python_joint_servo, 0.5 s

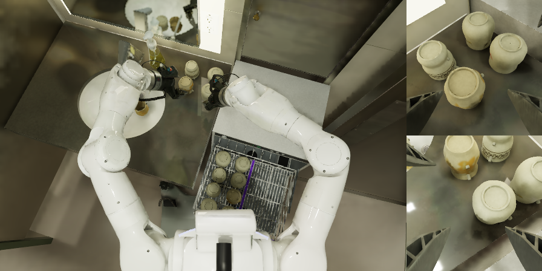R joints 16 -70 -26 -74 117 45 -6, 588 31 92, 37 35 -86, 68 -74 -1, 60. L joints -22 -64 62 -50 -99 8 -52, 644 165 92, 34 -54 -77, -87 -50 -3, 81. Camera 80 46 1135, 31 2 -95, 3 -100 -1
right.servo_j([0.276, -1.218, -0.446, -1.298, 2.034, 0.792, -0.105])
right.gripper.move(0.060)
left.servo_j([-0.387, -1.111, 1.082, -0.874, -1.725, 0.133, -0.909])
left.gripper.move(0.081)

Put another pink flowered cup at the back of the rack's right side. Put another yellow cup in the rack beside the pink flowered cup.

right.servo_j([0.227, -1.346, -0.424, -1.108, 2.171, 0.811, -0.253])
right.gripper.move(0.059)
left.servo_j([-0.330, -1.139, 1.057, -0.780, -1.777, 0.206, -0.909])
